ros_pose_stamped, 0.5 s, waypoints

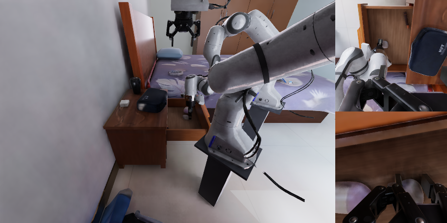R 352 44 -149, -8 -4 -100, -56 83 1, 40. L 311 253 402, 12 -12 -99, 71 70 0, 89. Camera -135 791 484, 59 -58 -55, -70 -71 0
right_pose: {position: {x: 0.3520, y: 0.0444, z: -0.1486}, orientation: {x: 0.295, y: -0.954, z: 0.006, w: 0.043}}
right_gripper: {position: 0.0400}
left_pose: {position: {x: 0.3112, y: 0.2531, z: 0.4017}, orientation: {x: 0.384, y: 0.919, z: -0.034, w: 0.079}}
left_gripper: {position: 0.0888}

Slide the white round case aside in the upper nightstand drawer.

right_pose: {position: {x: 0.4521, y: 0.1191, z: -0.1542}, orientation: {x: 0.172, y: -0.982, z: -0.013, w: -0.081}}
right_gripper: {position: 0.0404}
left_pose: {position: {x: 0.3104, y: 0.2530, z: 0.4009}, orientation: {x: 0.386, y: 0.919, z: -0.032, w: 0.080}}
